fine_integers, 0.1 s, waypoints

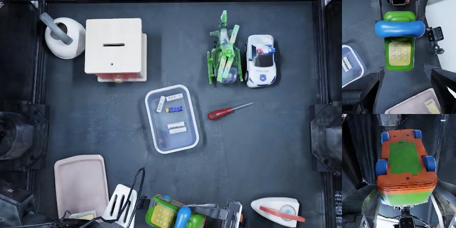R -189 -19 180, 24 97 -5, -97 25 2, 60. L -173 55 225, -12 -46 -88, -97 25 0, 64. Camera -11 -10 749, 11 4 -99, 1 -100 -4
-18910,-1886,17955,-10465,13741,10189,5974,-17287,5505,22480,16631,-21542,4126,6370

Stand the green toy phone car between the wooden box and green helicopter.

-18931,-1866,17979,-10480,13712,10142,1883,-16787,4510,20854,16170,-21893,4059,6403
